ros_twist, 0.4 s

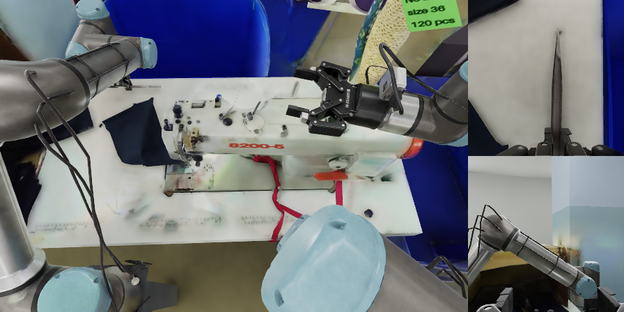R 349 -121 432, 25 97 1, 97 -25 0, 88. L 689 359 32, 0 0 -100, 100 0 0, 12. Camera 9 -4 851, 43 -2 -90, -1 -100 2

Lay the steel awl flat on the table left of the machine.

right_twist: {linear: {x: 0.000, y: 0.000, z: 0.000}, angular: {x: 0.00, y: 0.00, z: 0.00}}
right_gripper: {position: 0.087}
left_twist: {linear: {x: -0.001, y: -0.001, z: 0.001}, angular: {x: 0.00, y: 0.00, z: 0.00}}
left_gripper: {position: 0.000}
